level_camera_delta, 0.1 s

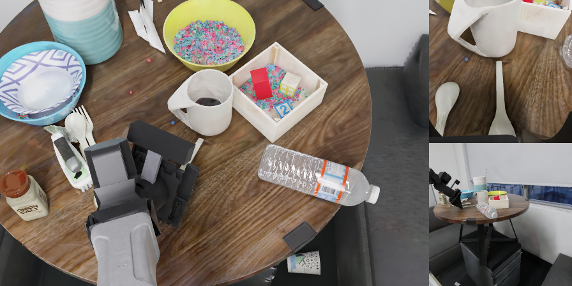R -75 746 316, 32 68 66, 90 0 -44, 56. Camera 761, 0 87 49, 100 0 0

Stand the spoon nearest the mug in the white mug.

R499501500499498500499
